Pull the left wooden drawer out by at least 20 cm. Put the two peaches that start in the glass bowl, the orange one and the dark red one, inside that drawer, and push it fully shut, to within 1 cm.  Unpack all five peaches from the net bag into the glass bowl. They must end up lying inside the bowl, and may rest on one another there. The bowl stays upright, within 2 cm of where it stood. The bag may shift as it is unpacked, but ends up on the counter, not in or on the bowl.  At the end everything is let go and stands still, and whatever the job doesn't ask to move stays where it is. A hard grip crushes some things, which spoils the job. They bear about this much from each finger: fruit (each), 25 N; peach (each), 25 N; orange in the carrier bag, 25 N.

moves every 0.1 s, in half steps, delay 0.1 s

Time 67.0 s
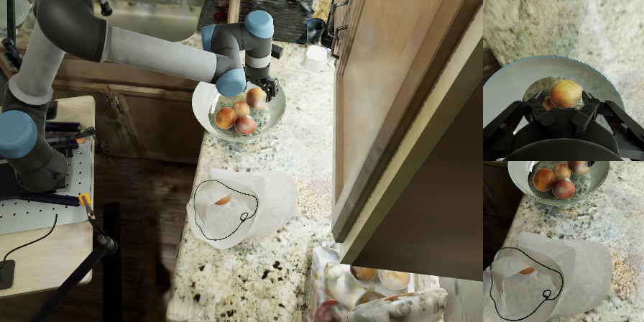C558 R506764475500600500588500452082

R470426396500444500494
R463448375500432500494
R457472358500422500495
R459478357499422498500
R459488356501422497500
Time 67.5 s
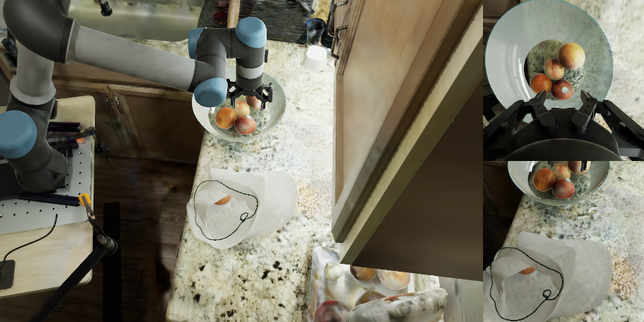C558 R498754449499600500600501503076

R459492356501424497500
R457496356499424498500
R457500356499424498500
R457504356499422498500
R459506357500424500500
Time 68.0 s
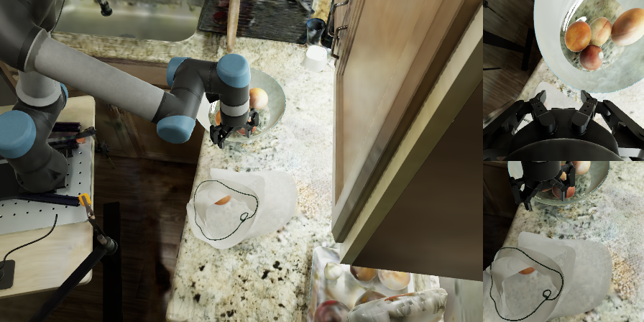C558 R488754417499600500581501559076

R464504377499434498500
R470504394499444498500
R480502429499462498500
R487500450499474498500
R495496479499490498500
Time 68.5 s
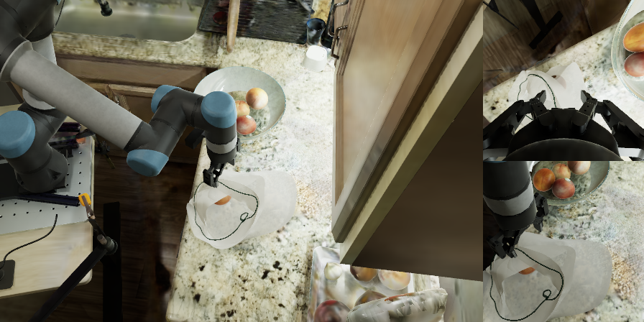C558 R482756396499600500551500586076

R496496489
R499496498
R499494498
R501494497
R499494498
hold
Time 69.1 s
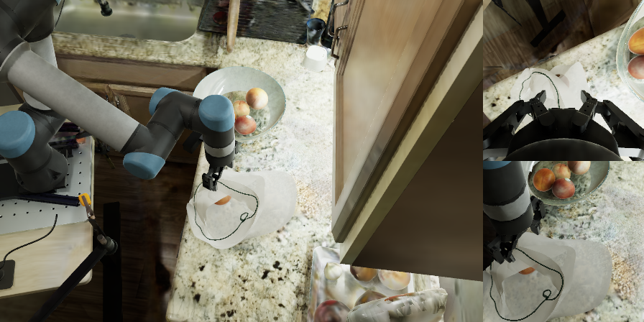C558 R482756395500600500550500587076

hold
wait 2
R499512496500502500500
R497524492500506500500
R493554486500512500500
R490576482501516502500
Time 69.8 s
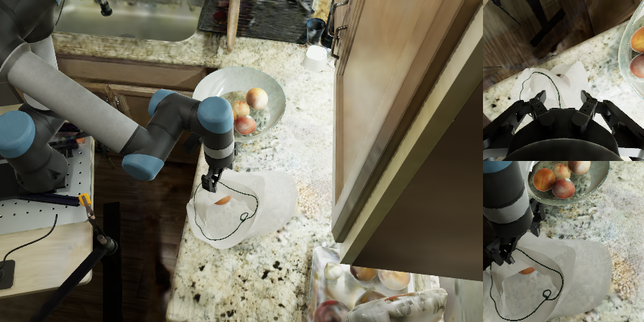C558 R481758394500600500551500586076

R492582488501512502500
R494570496501506502500
R498554501
R496548501
R498538501
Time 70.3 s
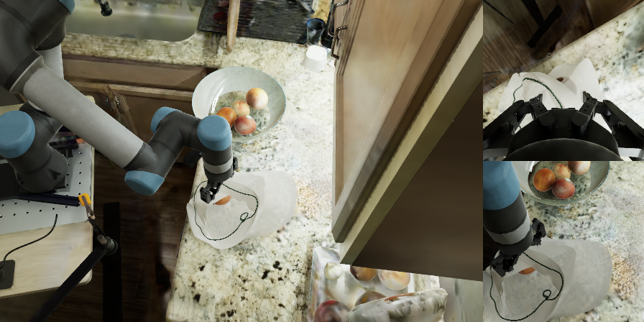C558 R480772392500600500557500582076

R496536501
R498524501
R496516501
R498506501501500502487
R498504501501500502487
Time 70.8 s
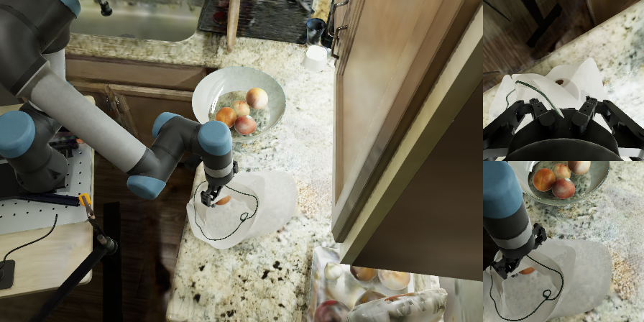C558 R480776392500600500557500582075

R498504501501500502488
R498506501
R498506501
R498506501
R498504501
hold
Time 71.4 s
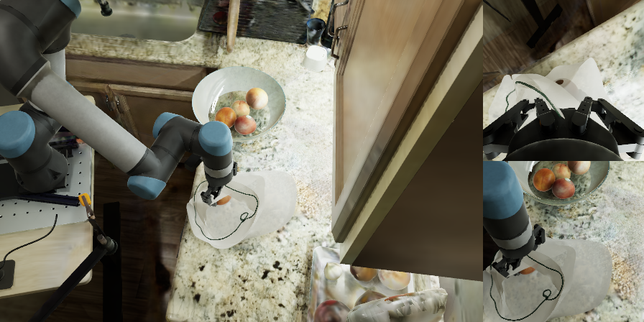C558 R480776392500600500557500582063

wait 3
R509492497
R519482493
R518446498
R508418506
R501394546499504498500
R500392580499508498500
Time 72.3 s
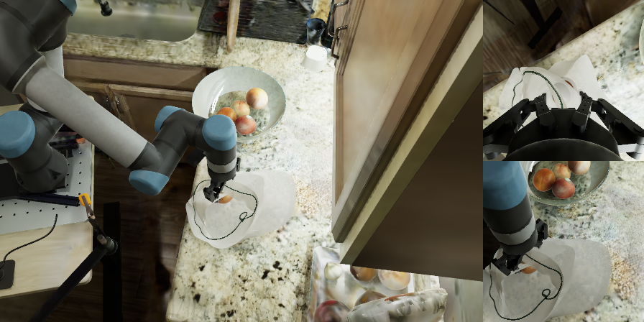C558 R482765393499600500557500582062

R499398613499510498500
R499404619499510498500
R498416628499512498500
R497424632499512498500
R496442641499512498500
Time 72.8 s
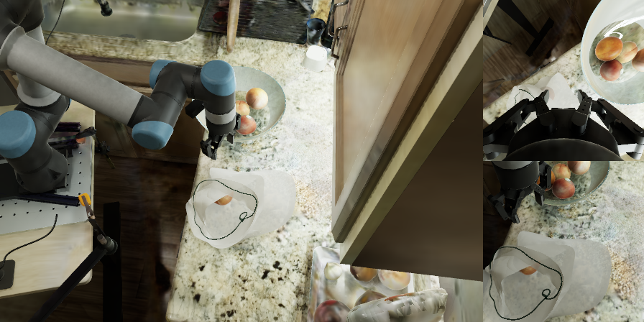C558 R481747416499600500564501577062

R495458646499512498500
R495478650499512498500
R494490648499512498500
R493508646499512498500
R495518646499512498500
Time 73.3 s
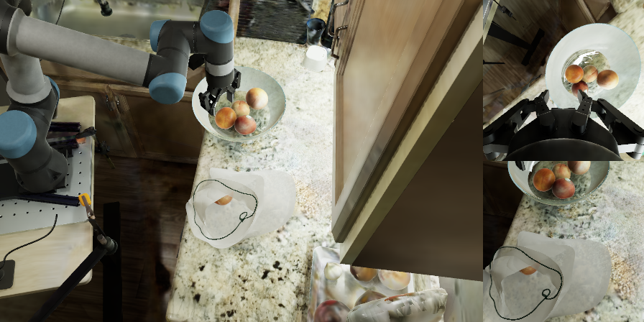C558 R480742449499600500571501571062

R497524626499510498500
R497524609502508499500
R499516572
R501510551502504499500
R502502523
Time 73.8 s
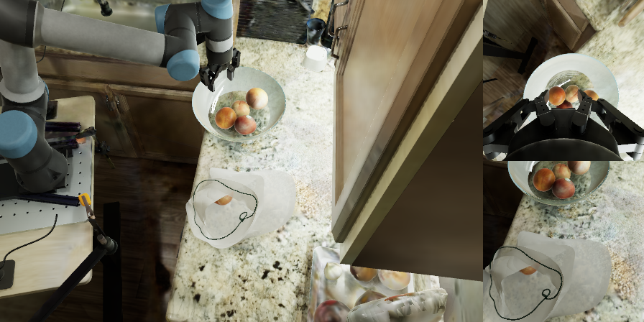C558 R479747472499600500576501565062

R500500513
R501498504
R501498504
hold
hold
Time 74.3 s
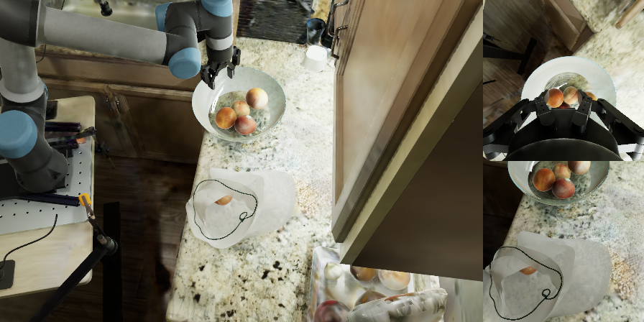C558 R479747474499600500576500565062

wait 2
R501500485500498500513
R501502466500496500513
R502506421500492500511
R503510387499490498500
R504512357499488498500
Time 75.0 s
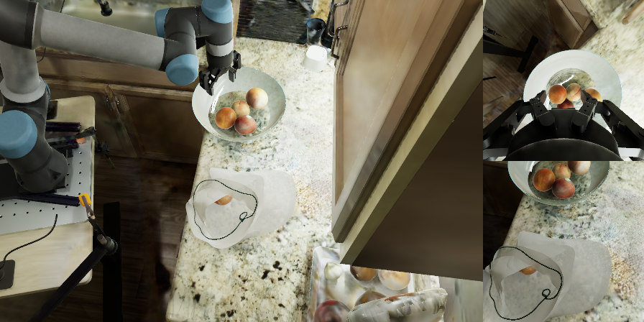C558 R480748463499600500573500568075

R503512349500488500500
R502512345500488500500
R503514344500486500500
R502514347499486498500
R504512346500486500500
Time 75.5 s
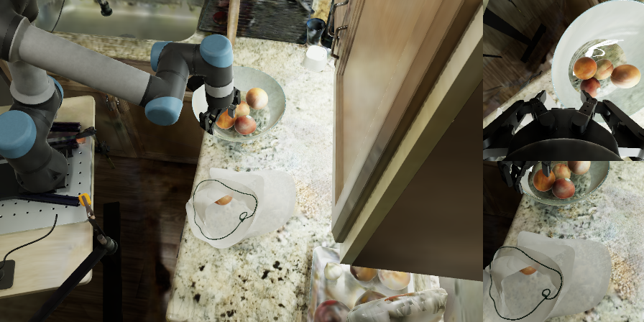C558 R481752430500600500566500576075

R502512347500488500500
R502512347500488500500
R501514367500488500500
R500514384500490500500
R500510422500494500500
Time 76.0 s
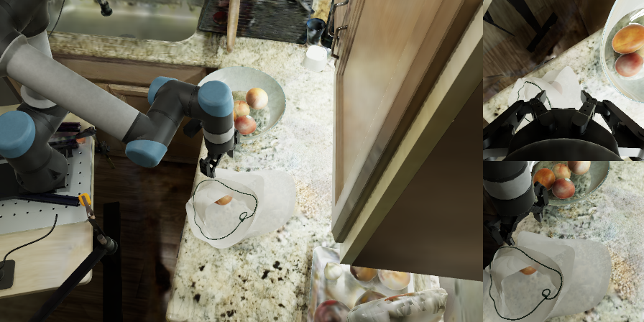C558 R481754401500600500559500581075

R500508445500496500500
R500504477
R500502487
R501500496
R499502496
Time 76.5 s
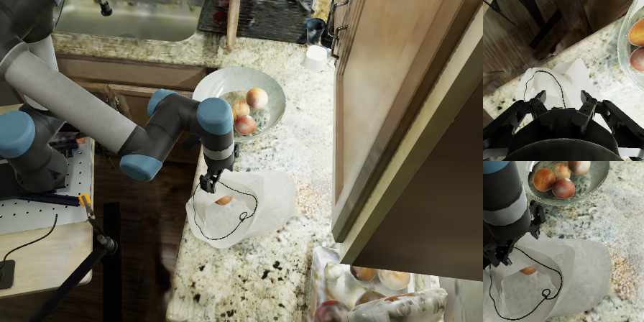C558 R481755392500600500556500583075

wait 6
R500514500
R500526500
R500556500
R498576501
R498578501
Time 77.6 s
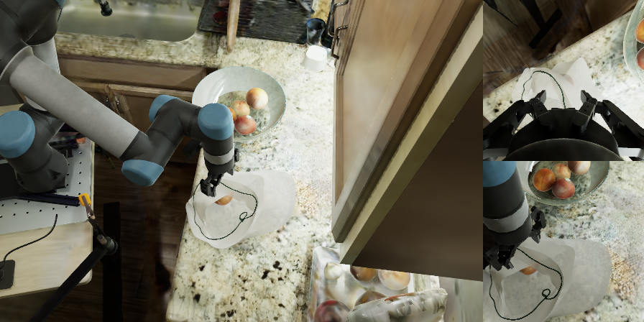C558 R481761391500600500557500582075

R498564501
R498546501
R498542501
R498532501
R498528501
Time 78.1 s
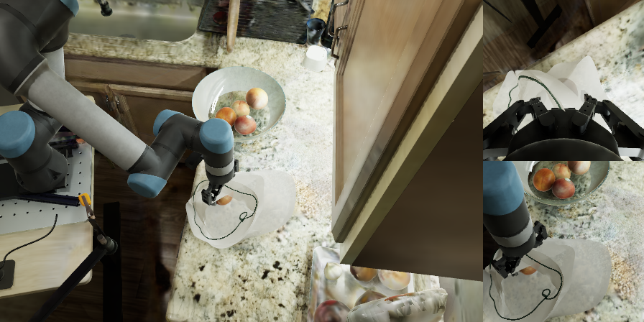C558 R481775392500600500557500582075

R498516501
R500508500
R500500500500500500485
R500498500500500500485
R500498500500500500487
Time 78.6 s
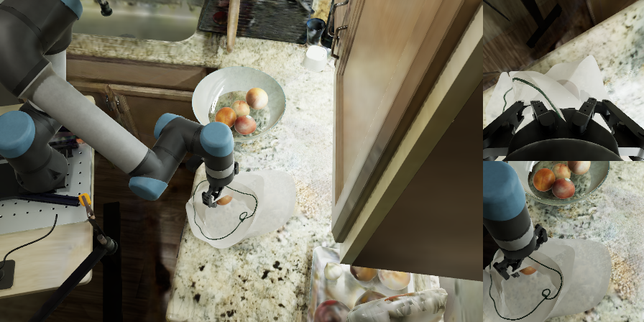C558 R481777392500600500557500582061

hold
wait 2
R507488496
R514476493
R513440500
R507410508
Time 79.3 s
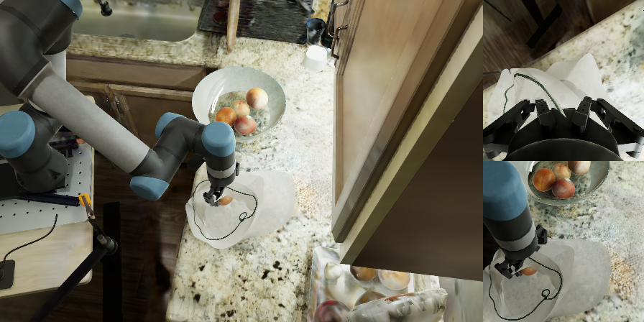C558 R482774391499600500557500582061

R500390549499506498500
R499392583499508498500
R497400615499512498500
R497406620500510500500
R496420628500512500500
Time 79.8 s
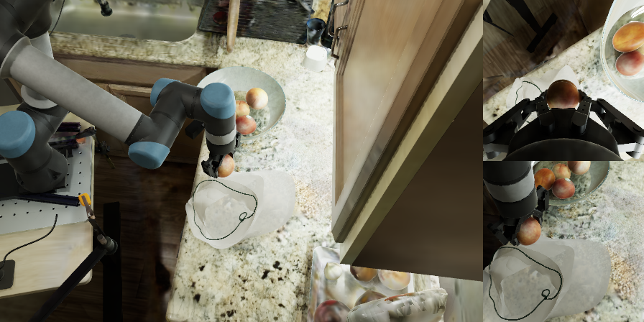C558 R482753405499600500561500579061

R495430633499512498500
R496450641499512498500
R495462646499512498500
R496482647500512500500
R494494648499514498500
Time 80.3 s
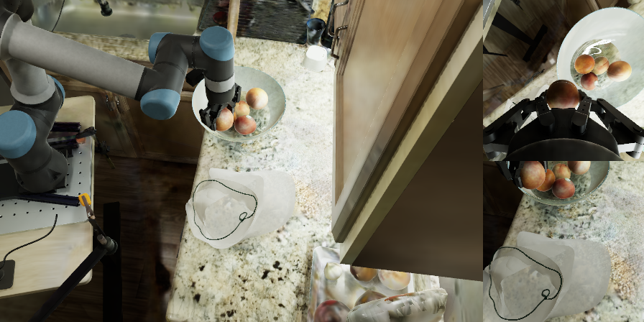C558 R481741439500600500569500573061

R493512646500512500500
R493522644500512500500
R496528624500510500500
R497526607499508498500
R499518570499506498500
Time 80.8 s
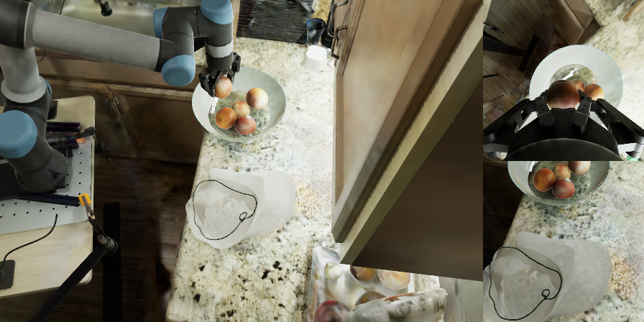C558 R479745466499600500575500567061

R500512549
R501506521
R502504512
R501500504
hold
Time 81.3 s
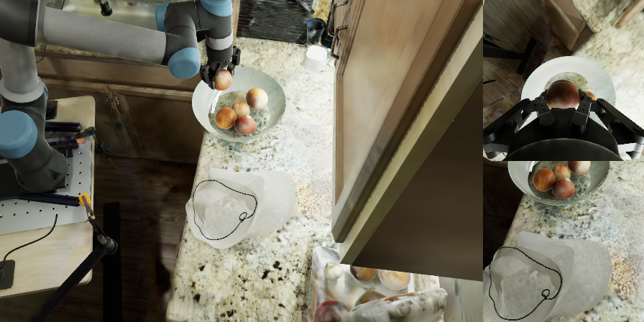C558 R479747475500600500576500565061

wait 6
R500520500
R498538501
R496574499
R494594500
R494592500
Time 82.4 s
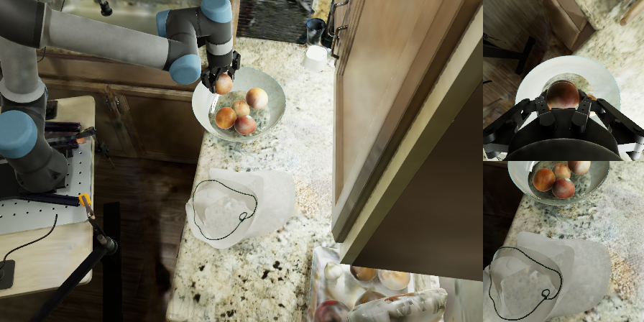C558 R479755475501600500576500565061

R496572499
R497548499
R497540499
R497524499501500502511
R496514499501500502511
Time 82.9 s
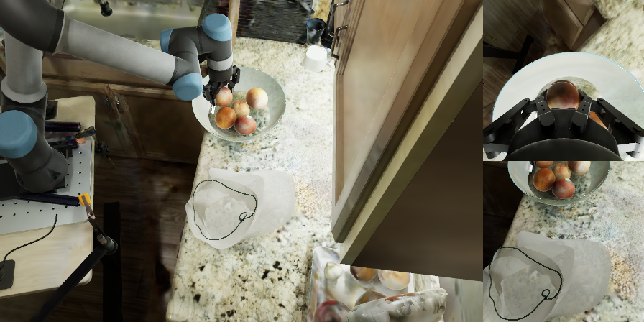C558 R479769475500600500576500565062

R496504499501500502510
R497502497
R497502497
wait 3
R500482500
R500464500
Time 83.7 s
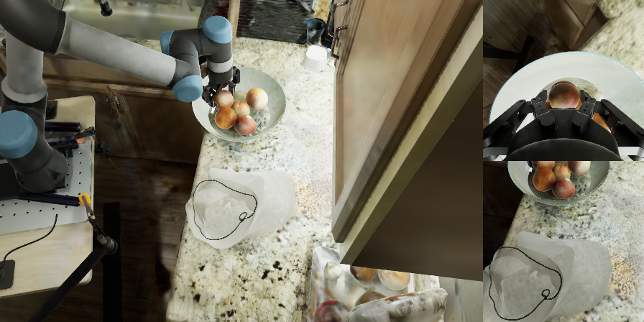C558 R478769475499600500576500565071

R496418501
R492384501
R466360505499500498513
R442362509499500498513
R424386512499500498512
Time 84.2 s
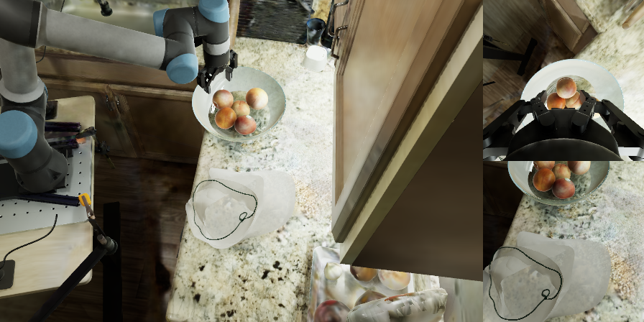C558 R473746475499600500576501565084

R425408509
R443440507
R460458507
R482480504
R491490503
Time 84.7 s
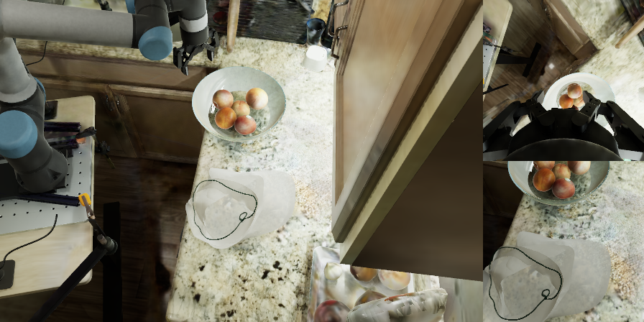C558 R462733477499600500576501565084

R498496501
hold
hold
hold
hold
hold
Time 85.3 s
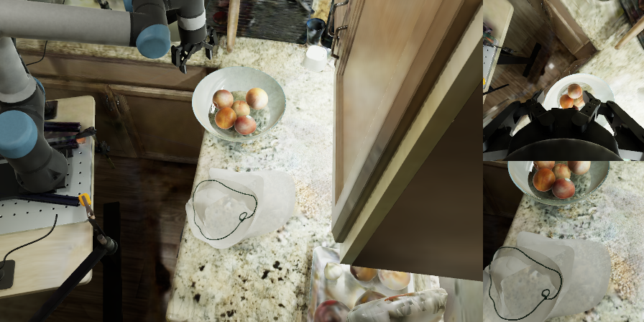C558 R461732477500600500576500565084

hold
hold
hold
hold
hold
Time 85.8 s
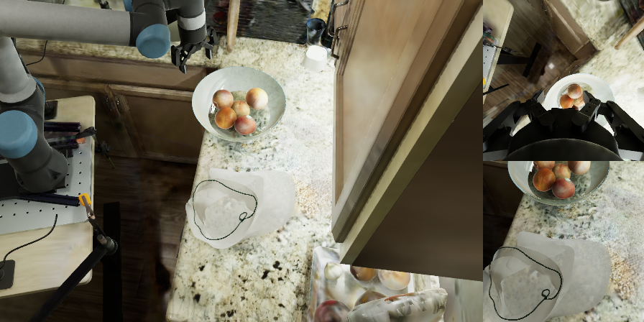C558 R461732477500600500576500565084

hold
hold
hold
hold
hold
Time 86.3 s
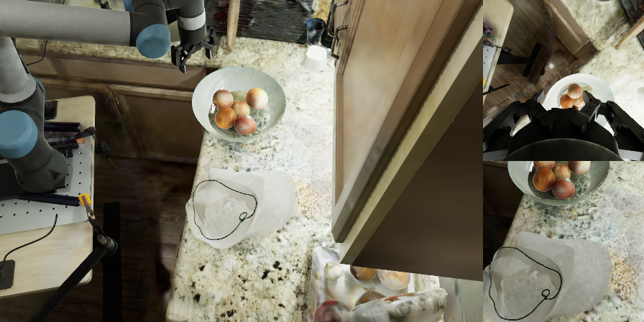C558 R461732477500600500576500565084

done
